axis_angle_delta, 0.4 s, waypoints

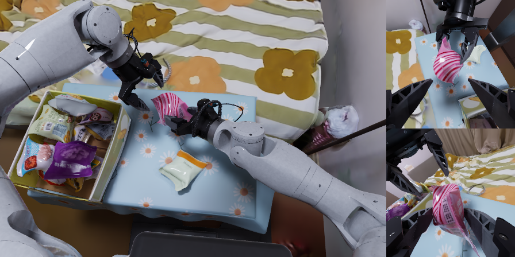R 406 95 144, 47 76 -45, 60 -65 -47, 64. L 437 161 193, -17 -41 -90, -94 35 2, 78. Camera 91 15 881, 35 3 -94, 9 -100 0

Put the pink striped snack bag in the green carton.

right position: 0.0 0.7 1.0; rotation: -0.34 -0.83 0.45 29.1; gripper: 6.0
left position: -0.6 0.2 3.5; rotation: -0.85 0.17 -0.51 2.0; gripper: 7.9
